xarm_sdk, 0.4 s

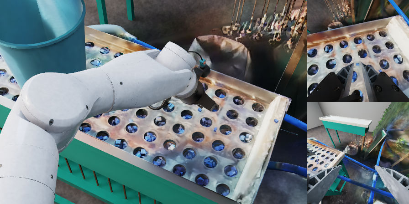R 554 -292 240, 78 22 -59, 29 -96 2, 82. L 635 127 40, 43 -20 -88, -40 -92 1, 19. Camera 3 2 865, 57 23 -79, 36 -93 -2
right.set_servo_cartesian([554.1, -291.7, 239.6, 177.7, -54.1, 18.5])
right.set_gripper_position(842)
left.set_servo_cartesian([635.5, 127.4, 40.0, 179.4, -28.3, -23.2])
left.set_gripper_position(198)

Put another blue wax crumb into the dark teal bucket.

left.set_servo_cartesian([634.3, 127.9, 36.9, 179.6, -28.0, -23.4])
left.set_gripper_position(214)
